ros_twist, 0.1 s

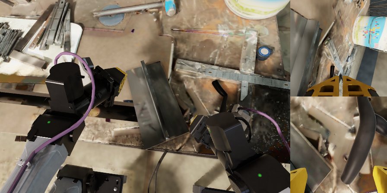R 202 -125 88, 55 13 -83, -32 -88 -35, 72. L 302 138 180, 75 -46 -47, 40 -24 89, 0. Camera 63 11 688, 34 10 -94, 13 -99 -6

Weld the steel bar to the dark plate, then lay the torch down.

right_twist: {linear: {x: -0.009, y: 0.009, z: 0.014}, angular: {x: 0.22, y: -0.62, z: -0.25}}
right_gripper: {position: 0.072}
left_twist: {linear: {x: 0.000, y: 0.000, z: 0.000}, angular: {x: 0.00, y: 0.00, z: 0.00}}
left_gripper: {position: 0.000}
